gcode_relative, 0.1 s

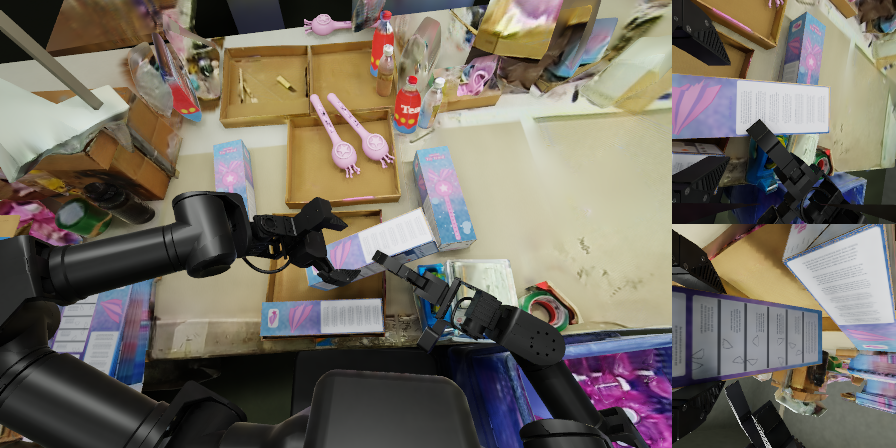R 357 -20 181, 54 80 -26, -3 33 94, 97. L 358 36 235, 14 -65 -75, -96 -28 6, 108. Camera 162 18 909, 36 9 -93, 4 -100 -8

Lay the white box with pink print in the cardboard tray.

T1 G91 G1 X0.2 Y1.0 Z-0.2 A0.0 B0.0 C0.0 S64.6
T2 G91 G1 X0.6 Y-0.3 Z-0.1 A0.0 B0.0 C0.0 S107.5
